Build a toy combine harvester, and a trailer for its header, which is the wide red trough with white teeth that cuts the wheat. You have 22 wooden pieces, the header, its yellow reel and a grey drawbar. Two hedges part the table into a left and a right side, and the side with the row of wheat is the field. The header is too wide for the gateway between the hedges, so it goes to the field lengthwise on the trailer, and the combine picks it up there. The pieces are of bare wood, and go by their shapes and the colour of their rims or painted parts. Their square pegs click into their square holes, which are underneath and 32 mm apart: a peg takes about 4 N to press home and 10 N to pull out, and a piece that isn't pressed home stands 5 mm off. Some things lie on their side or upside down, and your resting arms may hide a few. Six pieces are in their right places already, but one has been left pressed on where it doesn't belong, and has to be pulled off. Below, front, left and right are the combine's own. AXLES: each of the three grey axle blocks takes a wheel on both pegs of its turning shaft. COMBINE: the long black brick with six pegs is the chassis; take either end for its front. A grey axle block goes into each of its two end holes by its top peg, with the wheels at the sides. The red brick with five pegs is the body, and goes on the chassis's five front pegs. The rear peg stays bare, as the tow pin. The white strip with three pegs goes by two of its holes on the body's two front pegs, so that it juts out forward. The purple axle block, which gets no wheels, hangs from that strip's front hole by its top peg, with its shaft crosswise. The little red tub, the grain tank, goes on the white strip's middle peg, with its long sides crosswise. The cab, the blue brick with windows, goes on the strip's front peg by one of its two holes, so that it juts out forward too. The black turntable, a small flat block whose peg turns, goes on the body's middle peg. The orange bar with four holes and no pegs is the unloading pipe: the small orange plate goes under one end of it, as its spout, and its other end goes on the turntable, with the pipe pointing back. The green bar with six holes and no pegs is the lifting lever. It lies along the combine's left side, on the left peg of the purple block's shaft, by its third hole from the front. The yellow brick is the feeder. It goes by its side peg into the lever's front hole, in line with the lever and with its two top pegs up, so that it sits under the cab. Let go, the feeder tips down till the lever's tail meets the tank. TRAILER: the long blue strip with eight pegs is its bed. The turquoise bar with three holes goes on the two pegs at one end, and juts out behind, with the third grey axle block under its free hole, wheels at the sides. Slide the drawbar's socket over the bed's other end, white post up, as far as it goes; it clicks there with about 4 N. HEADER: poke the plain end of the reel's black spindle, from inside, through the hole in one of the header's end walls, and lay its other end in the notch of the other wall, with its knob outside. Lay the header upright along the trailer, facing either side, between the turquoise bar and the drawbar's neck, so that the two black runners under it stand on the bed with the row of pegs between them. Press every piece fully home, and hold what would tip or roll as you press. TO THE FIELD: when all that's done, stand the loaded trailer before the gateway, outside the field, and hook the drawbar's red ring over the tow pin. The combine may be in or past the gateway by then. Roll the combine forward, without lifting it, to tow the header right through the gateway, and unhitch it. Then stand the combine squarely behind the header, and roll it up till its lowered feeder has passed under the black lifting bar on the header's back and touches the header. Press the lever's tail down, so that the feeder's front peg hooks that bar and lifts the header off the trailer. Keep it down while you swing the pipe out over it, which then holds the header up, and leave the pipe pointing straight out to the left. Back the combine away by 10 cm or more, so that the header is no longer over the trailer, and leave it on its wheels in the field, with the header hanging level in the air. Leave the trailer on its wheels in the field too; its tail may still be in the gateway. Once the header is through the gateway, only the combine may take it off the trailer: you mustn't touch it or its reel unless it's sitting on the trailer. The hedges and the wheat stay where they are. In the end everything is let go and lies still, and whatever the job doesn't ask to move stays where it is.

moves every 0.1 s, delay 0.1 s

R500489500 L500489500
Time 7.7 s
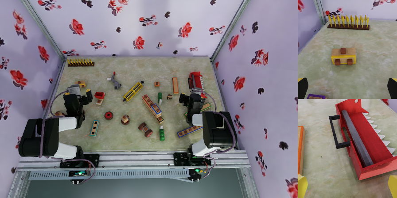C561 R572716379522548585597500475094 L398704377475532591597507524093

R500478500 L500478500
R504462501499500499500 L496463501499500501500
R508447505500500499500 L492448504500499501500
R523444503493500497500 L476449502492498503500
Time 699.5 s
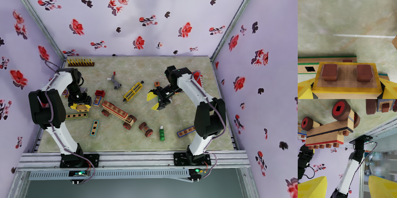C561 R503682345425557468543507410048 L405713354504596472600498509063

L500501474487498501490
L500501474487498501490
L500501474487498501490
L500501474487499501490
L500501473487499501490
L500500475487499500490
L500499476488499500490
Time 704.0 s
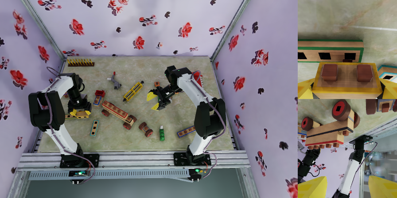C561 R503682345425557468543507410048 L405716344503593464599501512063

L501496513509500501490
L501496513509500501490
L500496513509500500490
L500496513509500500490
L501496513509500500490
L501496513509500500490
L500496513509500500490
L500496513509500500490
L501496513509500500490
L501494518513501500490
L501492522516501501490
L502491525518501501490
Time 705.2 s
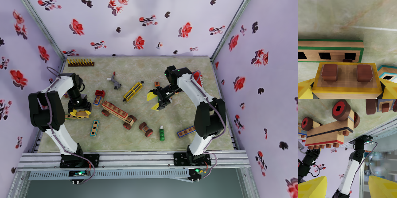C561 R503682345425557468543507410048 L405715344503593464599501512063

L502491523516501500490
L501492517513501500490
L501492512510500500490
L501493508507500500490
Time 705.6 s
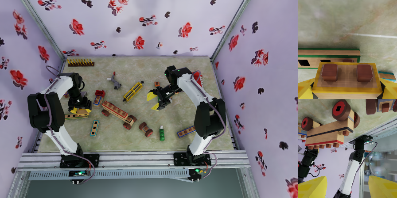C561 R503682345425557468543507410048 L405715348502596472599501511063

L501494504504500500490
L501495501502500500490
L500496499500500500490
L500497498
L500497498
L500497499
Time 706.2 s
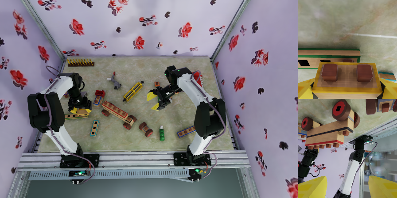C561 R503682345425557468543507410048 L405715347502596471599501511063

L500497499
L500497499
L500497499
L500497499
L500497499
L500497499
L500497499
L500497500
L500497500
L500497501
L500497501
L501497501
L502497501
L502497501
L502497501
L502497501
L502497501
L501497501
L501497501
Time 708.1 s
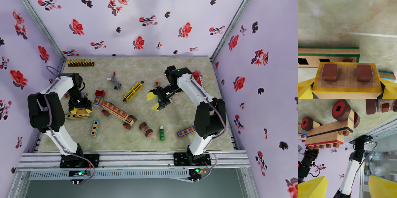C561 R503682345425557468543507410048 L406715347502596471599501511063

L500498501
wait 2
L500500501
L500502501
L500504501
L500505501
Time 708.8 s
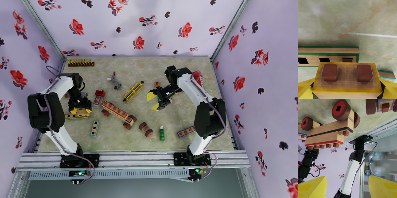C561 R503682345425557468543507410048 L406715347502595470599501511063

L500505503
L500505505
L500505502501501499490
L501504498500501499490
L501504495499501499490
L501503492497501499490
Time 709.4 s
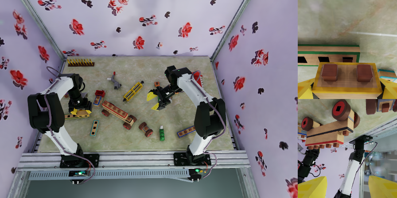C561 R503682345425557468543507410048 L406715346502595470599501511063

L501503493
L501503492
L501502493
L501502494
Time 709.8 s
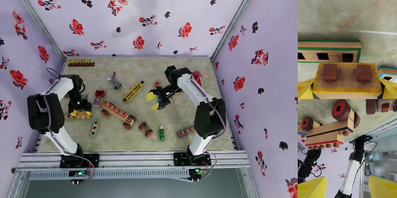C561 R503682345425557468543507410048 L406716343502595467599501511063

L501502497
L501501497
L500502502498501499490
L500502506
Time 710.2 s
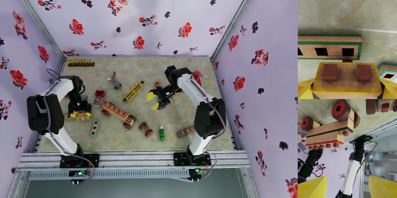C561 R503682345425557468543507410048 L406716342503594467599501511063

L500503510497501499490
L499504514497501499490
L499505514496501499490
L500506513497501499490
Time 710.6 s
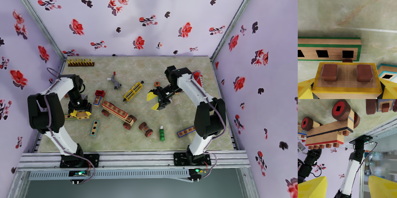C561 R503682345425557468543507410048 L406715343503594466599501511063

L500505513497501499490
L499506515
L499506513
L500506509
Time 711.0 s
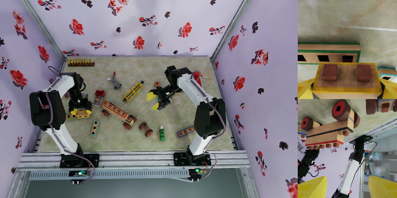C561 R503682345425557468543507410048 L406715345503593463599501511063

L500506508
L500506508
L500506508
L500506508
L500506508
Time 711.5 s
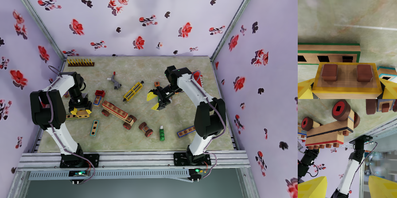C561 R503682345425557468543507410048 L406716345503593462599501511063

L500506507
L500505507503500499490
L500506507503500499490
L500506507503500500490
L500505507503500500490
L500506507503500500490
L500506507503500499490
L500506507503500499490
L500505507503500500490
L500502505
L500498504502500500490
L500494502501500500490
L500490500
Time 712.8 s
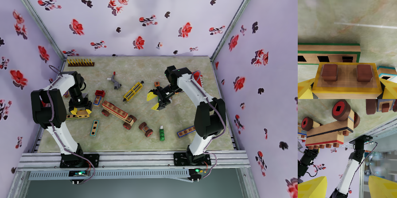C561 R503682345425557468543507410048 L406715346503592461599502511063

L500491500
L500492498
L500492497
L500493497
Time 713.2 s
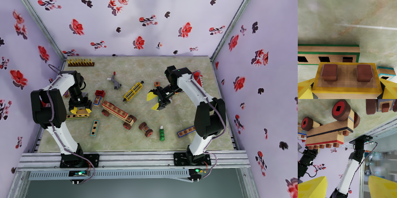C561 R503682345425557468543507410048 L406715347503592462599502511063

L500493497
L500493497
L500493497
L500493497
L500493497
L500493497
L500494497
L500494498
L500495499
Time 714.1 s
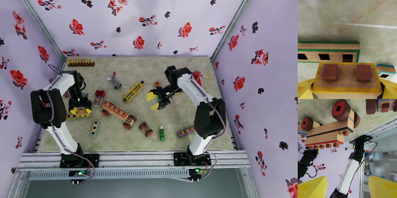C561 R503682345425557468543507410048 L406714346503592461599502511063

L500496500
L500496500
L500496501
L500496501
L500496501
L500496500
L500496500
L500496500
L500496500
L500496500
L500497500
hold
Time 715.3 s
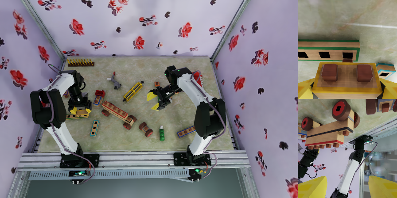C561 R503682345425557468543507410048 L406713346503592461599502511063

hold
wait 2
L500502501502500500490
L500503503506500500490
L499505505509500500490
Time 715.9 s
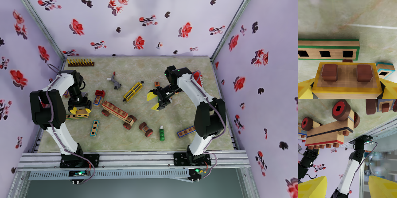C561 R503682345425557468543507410048 L406713346503592462599501511063

L499508506511500500490
L499510506509500500490
L499510506506500500490
L499510506504500500490
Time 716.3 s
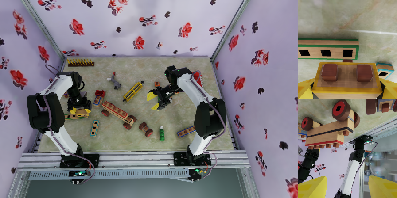C561 R503682345425557468543507410048 L406712346502595469599501511063

L499509505503500500490
L499508504
L500508503
L500508503
